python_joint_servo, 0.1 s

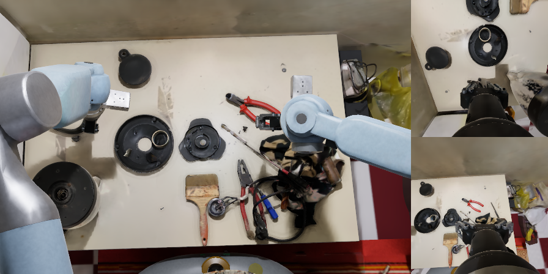R joints 14 40 -69 108 138 -18 66, 460 -182 171, 26 -2 -96, -6 -100 0, 103. L joints -41 -76 138 -73 -64 13 28, 502 296 66, 1 16 -99, -99 10 1, 26. Camera 107 19 1343, 27 -1 -96, -4 -100 0
right.servo_j([0.253, 0.704, -1.204, 1.877, 2.402, -0.320, 1.149])
right.gripper.move(0.103)
left.servo_j([-0.713, -1.333, 2.414, -1.267, -1.121, 0.224, 0.487])
left.gripper.move(0.026)

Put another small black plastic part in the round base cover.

right.gripper.move(0.104)
left.servo_j([-0.696, -1.331, 2.412, -1.251, -1.079, 0.199, 0.485])
left.gripper.move(0.031)
